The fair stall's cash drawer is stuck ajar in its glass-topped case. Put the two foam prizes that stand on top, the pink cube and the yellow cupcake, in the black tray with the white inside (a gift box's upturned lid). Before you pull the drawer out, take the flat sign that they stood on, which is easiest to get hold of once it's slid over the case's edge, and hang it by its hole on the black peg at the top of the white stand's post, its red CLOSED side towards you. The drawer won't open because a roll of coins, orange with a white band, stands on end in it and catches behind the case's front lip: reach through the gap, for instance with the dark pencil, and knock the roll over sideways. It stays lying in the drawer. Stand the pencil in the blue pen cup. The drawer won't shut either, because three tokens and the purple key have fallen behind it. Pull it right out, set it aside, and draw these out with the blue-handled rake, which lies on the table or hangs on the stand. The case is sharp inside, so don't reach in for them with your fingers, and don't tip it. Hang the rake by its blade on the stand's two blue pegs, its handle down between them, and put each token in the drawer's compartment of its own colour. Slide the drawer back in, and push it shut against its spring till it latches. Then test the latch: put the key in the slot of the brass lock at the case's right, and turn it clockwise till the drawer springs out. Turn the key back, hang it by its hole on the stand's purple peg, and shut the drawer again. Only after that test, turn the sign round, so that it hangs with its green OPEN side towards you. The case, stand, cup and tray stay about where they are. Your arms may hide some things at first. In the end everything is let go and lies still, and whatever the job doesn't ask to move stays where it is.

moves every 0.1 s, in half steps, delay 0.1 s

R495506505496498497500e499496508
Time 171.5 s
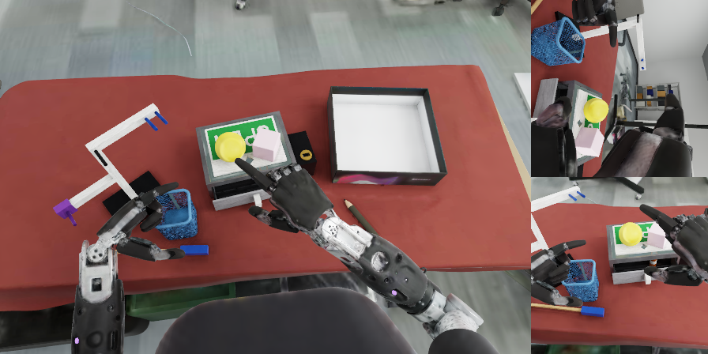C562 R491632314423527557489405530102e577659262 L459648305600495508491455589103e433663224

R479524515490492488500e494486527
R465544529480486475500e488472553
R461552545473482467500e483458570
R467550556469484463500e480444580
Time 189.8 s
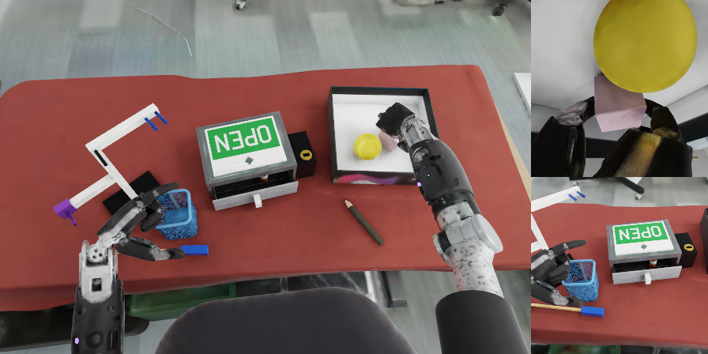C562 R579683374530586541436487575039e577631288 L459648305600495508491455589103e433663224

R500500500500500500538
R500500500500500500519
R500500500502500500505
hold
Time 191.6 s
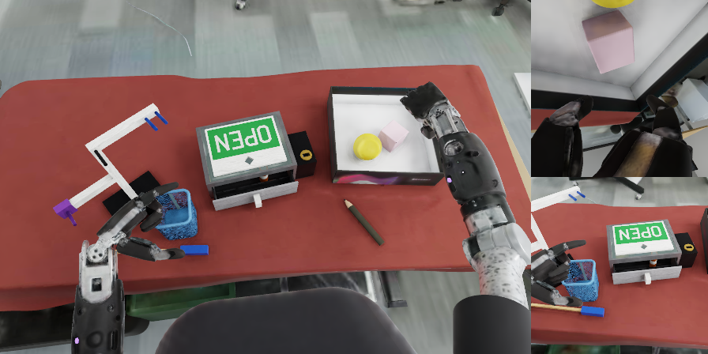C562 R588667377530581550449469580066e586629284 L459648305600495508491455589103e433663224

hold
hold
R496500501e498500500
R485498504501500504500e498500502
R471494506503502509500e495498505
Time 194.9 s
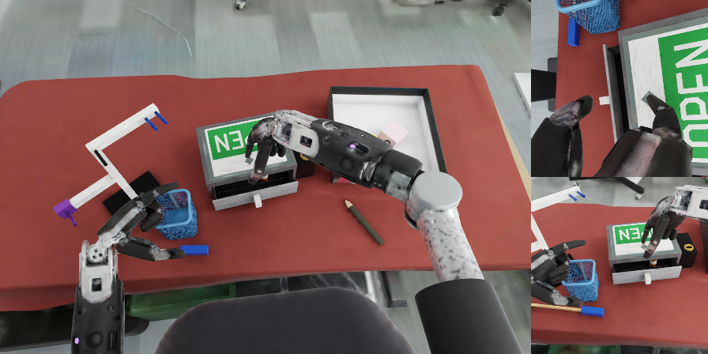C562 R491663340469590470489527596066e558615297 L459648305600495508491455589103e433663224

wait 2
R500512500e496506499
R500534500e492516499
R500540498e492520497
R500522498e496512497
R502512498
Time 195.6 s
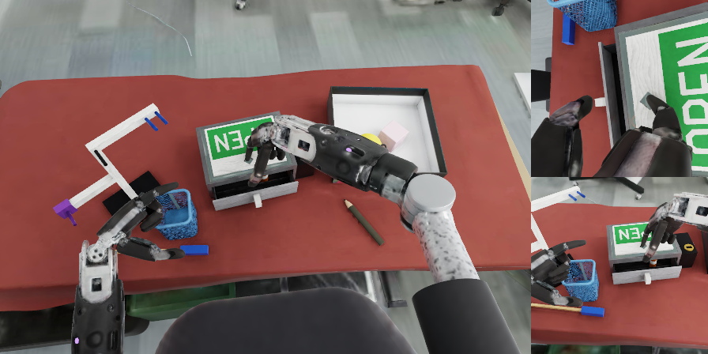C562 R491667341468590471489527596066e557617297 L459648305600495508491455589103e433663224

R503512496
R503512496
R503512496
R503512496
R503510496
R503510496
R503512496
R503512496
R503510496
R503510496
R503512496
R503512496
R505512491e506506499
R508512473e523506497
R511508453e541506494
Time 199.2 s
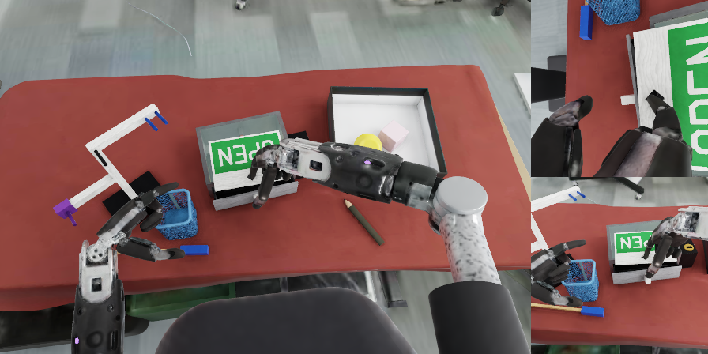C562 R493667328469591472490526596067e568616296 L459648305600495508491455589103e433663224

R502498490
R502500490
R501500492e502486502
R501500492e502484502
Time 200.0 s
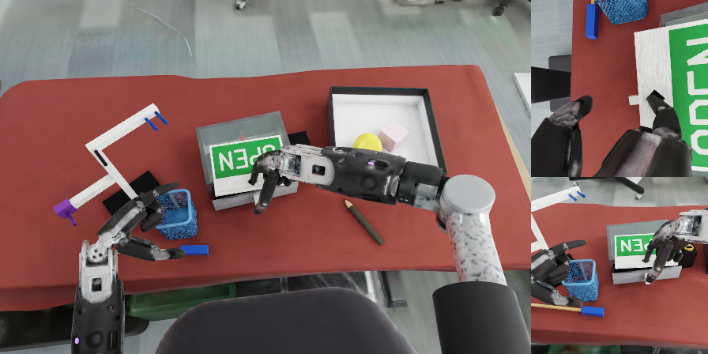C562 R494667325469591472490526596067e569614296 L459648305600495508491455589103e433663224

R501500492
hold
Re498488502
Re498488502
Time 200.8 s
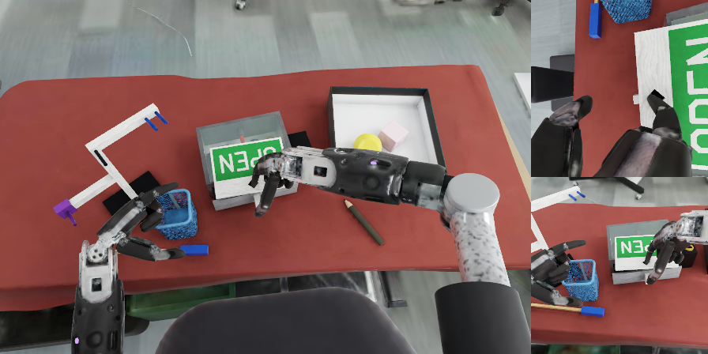C562 R494666324469591472490526596067e570613296 L459648305600495508491455589103e433663224

R498478498e502488500
R498494500
hold
hold
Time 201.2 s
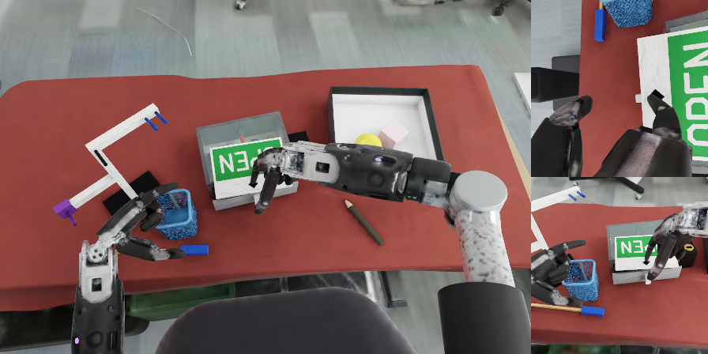C562 R494662323469591472490526596067e571611296 L459648305600495508491455589103e433663224

hold
R500498500500500500466
R500500500500500500466
R500500500500500500487
hold
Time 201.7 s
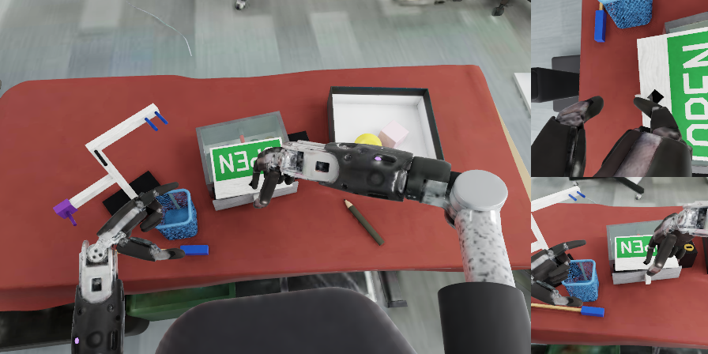C562 R494662323469591472490526596036e571611296 L459648305600495508491455589103e433663224

hold
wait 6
R502502502502498500500e502500498
R507504505508494501500e509502497
R517506511518490503500e517502495
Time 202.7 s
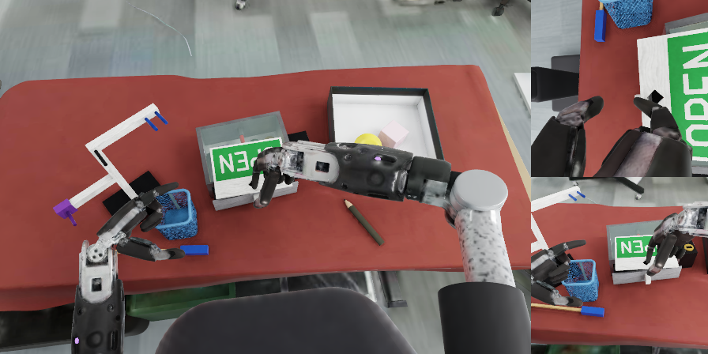C562 R494662324469591473489524596036e571610295 L459648305600495508491455589103e433663224

R522506514524484504500e524504491
R528508514528476502500e528504490
R532508513532472503500e534504487
R535508509536468503500e539504484
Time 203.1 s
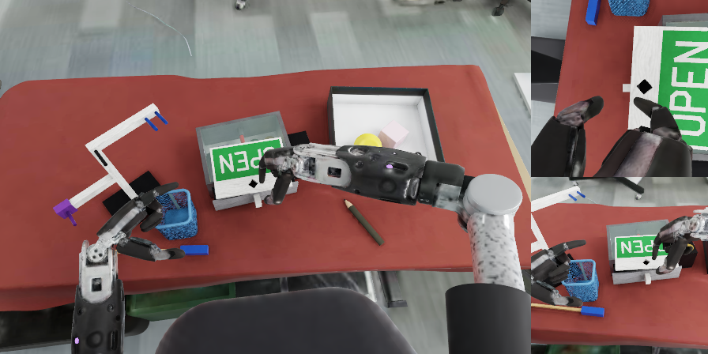C562 R499663327470595487474505596036e576611294 L459648305600495508491455589103e433663224

R538508504536464502500e539502482
R539508498536462500500e540502480
R542510492535458497500e540502478
R543512486531456495500e538500477
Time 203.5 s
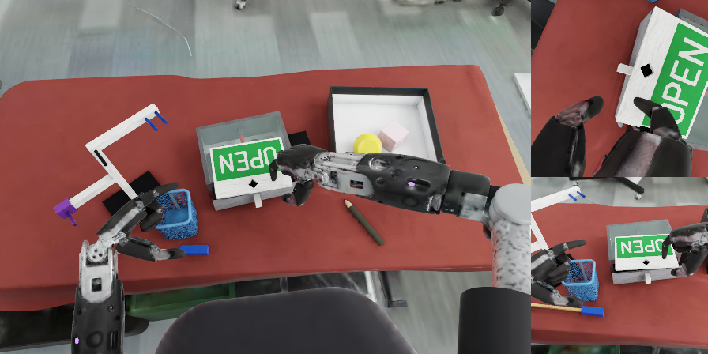C562 R507664328470595506448478583036e584611290 L459648305600495508491455589103e433663224

R541512482528458492500e536498477
R538512477524460491500e534498477
R536512475522462491500e530498478
R534510475518468491500e527498480
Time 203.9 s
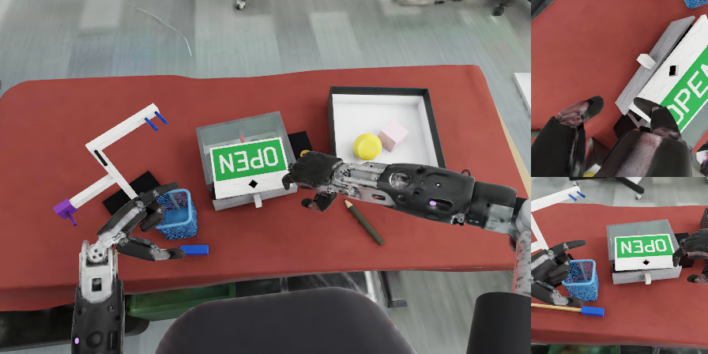C562 R516666324472594517424467556036e592611285 L459648305600495508491455589103e433663224

R528510478511474492500e521498483
R521508485507480493500e514498488
R512504490505488497500e509498493
R505502495e505500497
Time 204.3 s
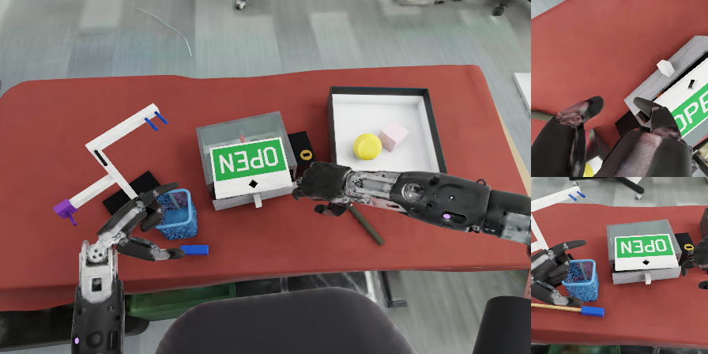C562 R521668321474594520414468539036e596610282 L459648305600495508491455589103e433663224

hold
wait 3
R500500500e500500500
R506502503506496499500e505502497
R513504508512492498500e509502493
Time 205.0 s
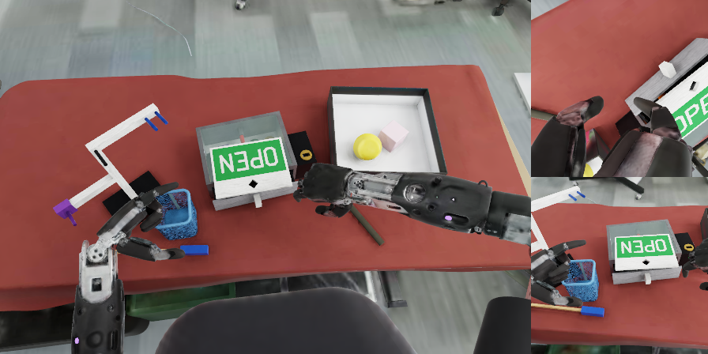C562 R522668320474594520413468537036e596610282 L459648305600495508491455589103e433663224

R521506509516490498500e512502488
R527508510522488499500e517502484
R533510509525484498500e519502483
R536512505525480494500e519502481
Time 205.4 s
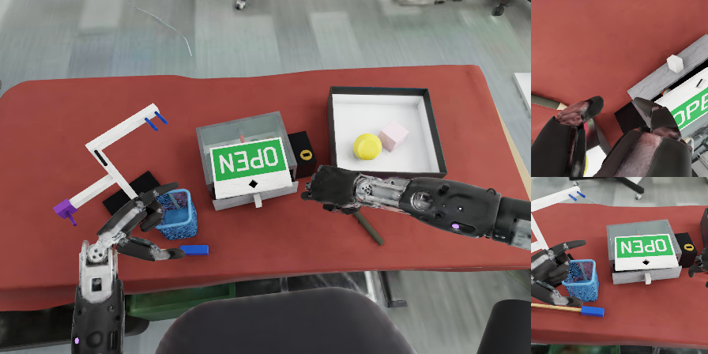C562 R527670322473591532409465523036e599611279 L459648305600495508491455589103e433663224

R540514502526476492500e519500479
R543516496524472490500e522500477
R548518491522472487500e522498475
R550520488523470485500e522498473
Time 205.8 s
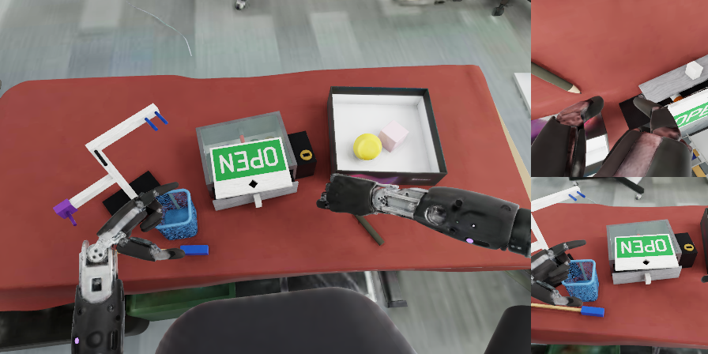C562 R535673322471585543405469498036e603611274 L459648305600495508491455589103e433663224

R551522482519468483500e520496473
R552522478515468482500e518494474
R554522476513468482500e518494474
R553522474509470479500e516494476
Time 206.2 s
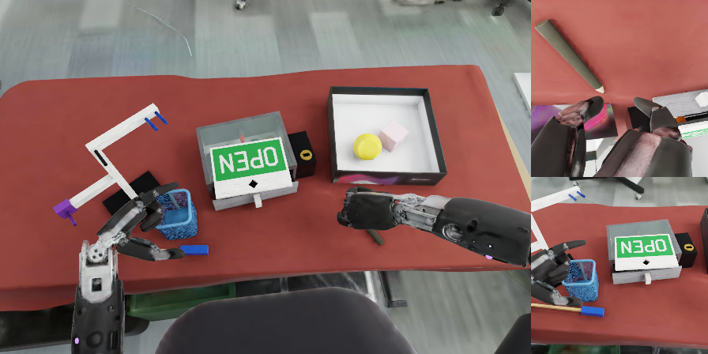C562 R547678318471583548406484471036e607610269 L459648305600495508491455589103e433663224

R551520473505472479500e514494478
R546518475503474482500e511494479
R542516478502480484500e511494483
R535514483502484484500e508494487
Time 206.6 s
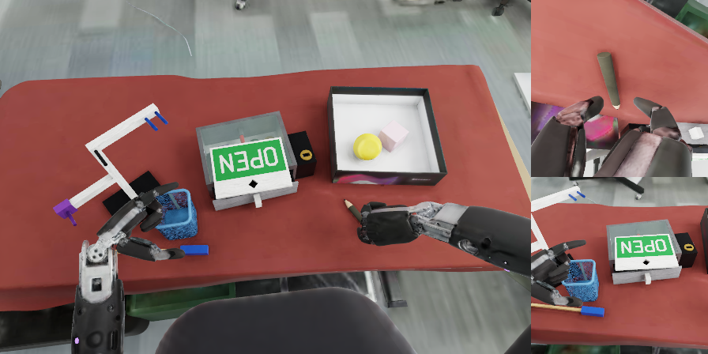C562 R557682313473585545413499451036e610608264 L459648305600495508491455589103e433663224

R526510486502488488500e505494491
R515504492501494494500e503496494
R507502495e500500498
hold
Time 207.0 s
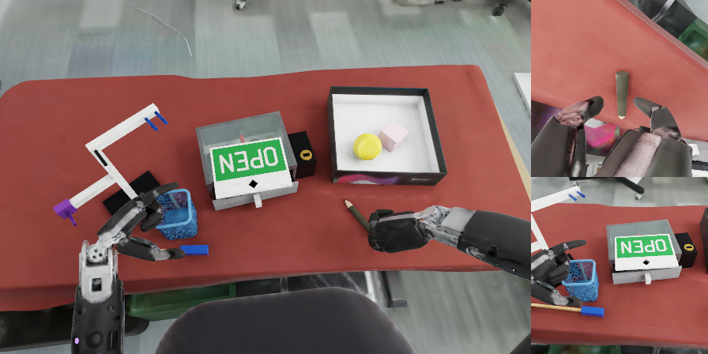C562 R562684310476586544417505445036e611607263 L459648305600495508491455589103e433663224

hold
hold
hold
L500500500500500500460
L500500500500500500460
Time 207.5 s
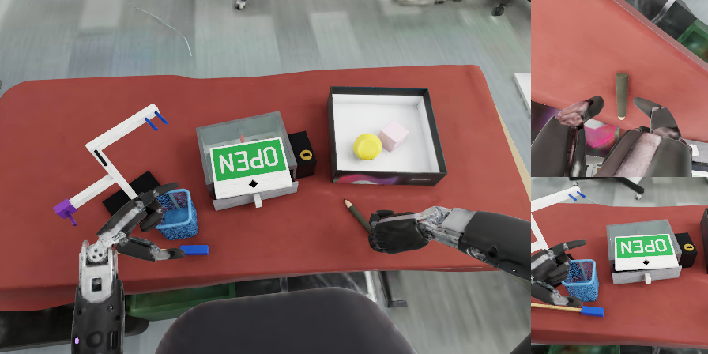C562 R562684310476586544417505445036e611607263 L459648305600495508491455589091e433663224

L500500500500500500460
L500500500500500500464
L500500500500500500482
hold
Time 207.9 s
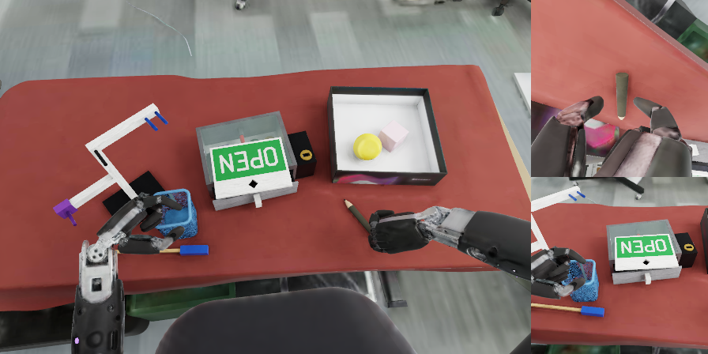C562 R562684310476586544417505445036e611607263 L459648305600495508491455589027e433663224

hold
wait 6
L506502503500498502500e500500502
L518510513500494510500e495498503
L535518524501490520500e491496509
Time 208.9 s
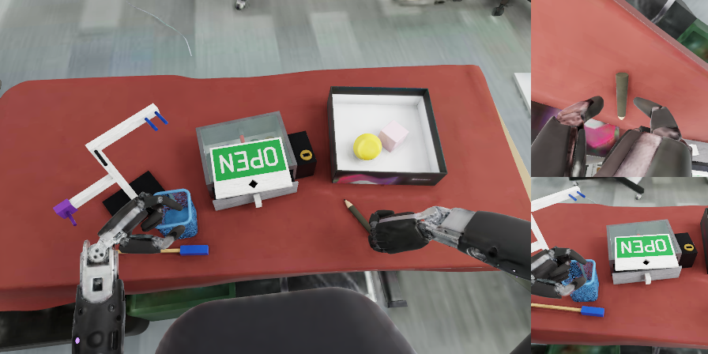C562 R562684310476586544417505445036e611607263 L460648306600497509490455589025e432663224

L548524532504486529500e488494514
L556530533511484536500e485492516
L558530531520484542500e483490520
L559528527528484545500e481490519
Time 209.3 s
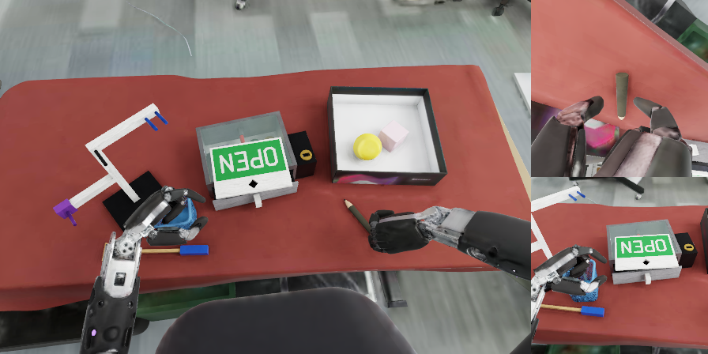C562 R562684310476586544417505445036e611607263 L470654312596519522491448585025e430662227

L557522521534486544500e481488519
L555516512541490539500e483488518
L550510504543494533500e483490516
L543506496538498528500e486490514
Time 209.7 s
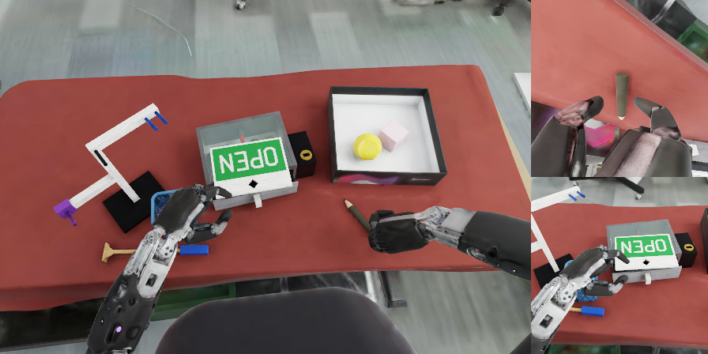C562 R562684310476586544417505445036e611607263 L482658316584537540502425567025e427660230

L531502493531502521500e488492510
L519498495519502511500e493496507
L506500499507500505500e497498504
hold
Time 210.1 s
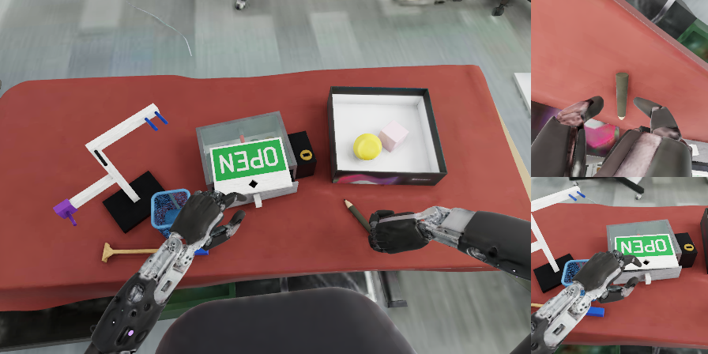C562 R562684310476586544417505445036e611607263 L487659315579539547512415552025e425659232

hold
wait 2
L497508510504492503500e502500502
L487528530513474508500e510504503
L479546543526458516500e519506505
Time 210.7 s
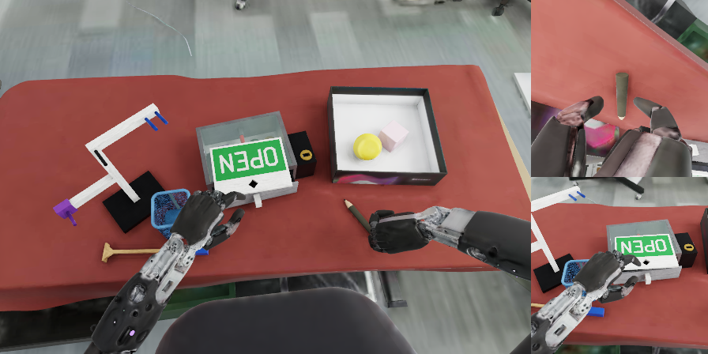C562 R562684310476586544417505445036e611607263 L486660317575539553511413549025e425659232

L478548539537454524500e521508505
L484538526538462526500e521506505
L492522513526478518500e516504504
L499510504509494507500e508502501
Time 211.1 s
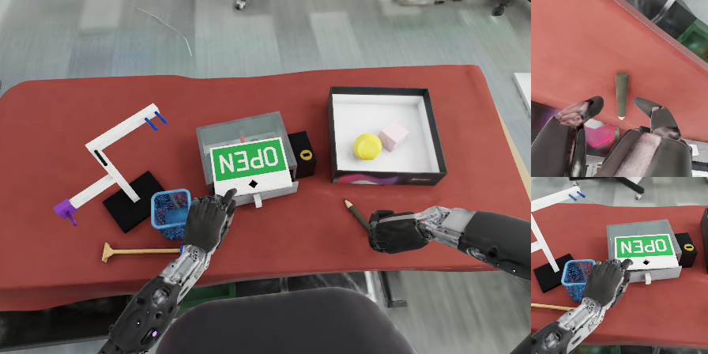C562 R562684310476586544417505445036e611607263 L482668324549532581514405529025e429660233

hold
hold
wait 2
L506504511e511500510
L517512531e526500528
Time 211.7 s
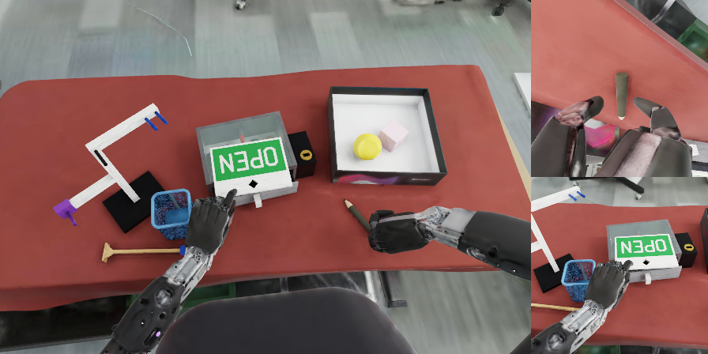C562 R562684310476586544417505445036e611607263 L482669325547531582516405527025e430660234

L523510536e529498535
L515502521e517498519
L505500505
hold
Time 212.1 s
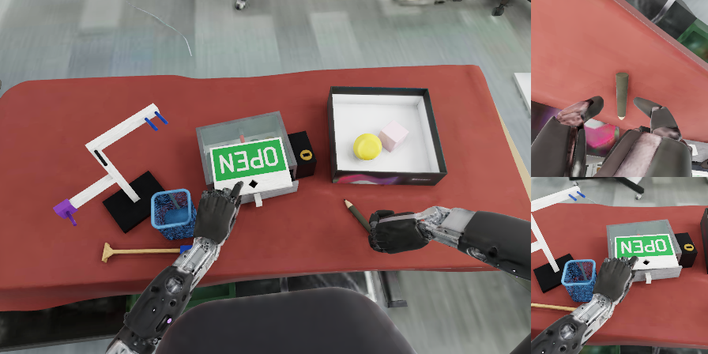C562 R562684310476586544417505445036e611607263 L485671330547531583515405527025e434660238

hold
hold
L500502500500500500476
L500502500500500500476
hold
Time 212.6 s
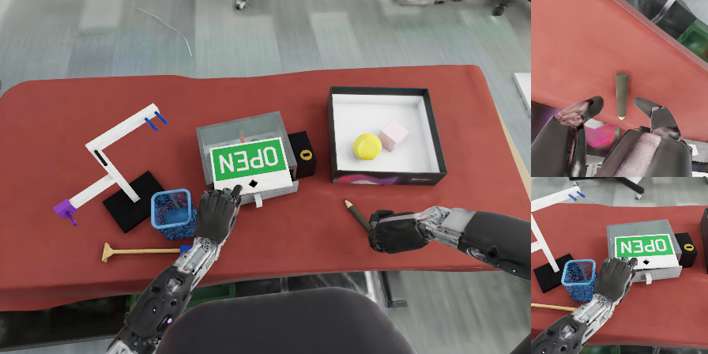C562 R562684310476586544417505445036e611607263 L485671330547531583515405527006e434660238

hold
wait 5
L500486500e496498499
L500456500e488496502
L498446500e485494504
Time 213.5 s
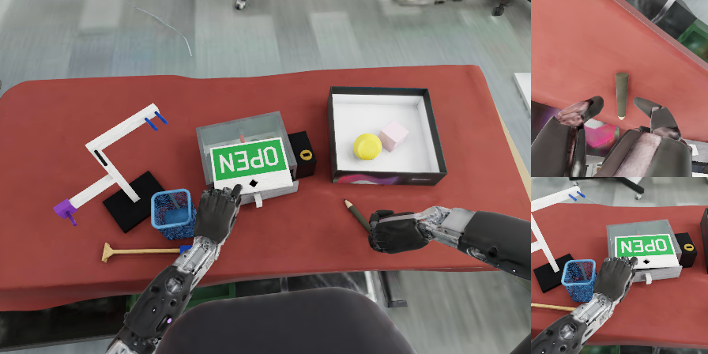C562 R562684310476586544417505445036e611607263 L485669330547532582515405528006e434660238

L500466500e491496503
L500488500
L502494500
L502494500
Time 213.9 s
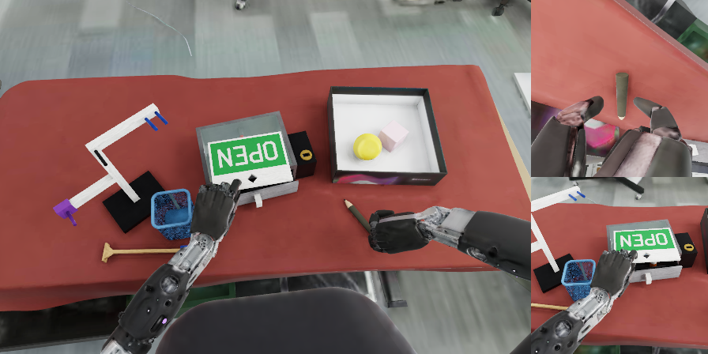C562 R562684310476586544417505445036e611607263 L485664330547531582515405527006e432659239

L502494500
L502496500
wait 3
L498498502e498500502
L493494503498500498498e493496505
L489488506497500495498e487492508
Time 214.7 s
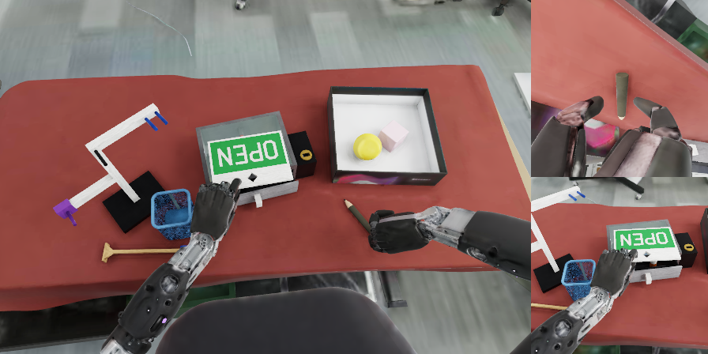C562 R562684310476586544417505445036e611607263 L485663330547531583515405527006e431659239

L484482510494500497498e480486513
L482478513492500497498e473480518
L477472515493500495498e466476523
L473468516491500493498e462470524
